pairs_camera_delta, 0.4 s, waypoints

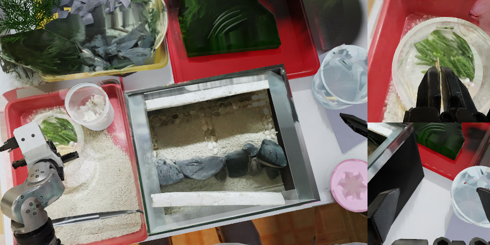R 319 -37 645, -55 -44 71, 76 -62 20, 81. L -299 48 788, -28 -39 87, 92 -36 14, 3. Camera 843, 0 -22 -98

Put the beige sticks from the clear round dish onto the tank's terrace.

L: position x=-3 y=-5 z=-8 rotation rx=+1.4 ry=-1.1 rz=+0.4 grip=-3
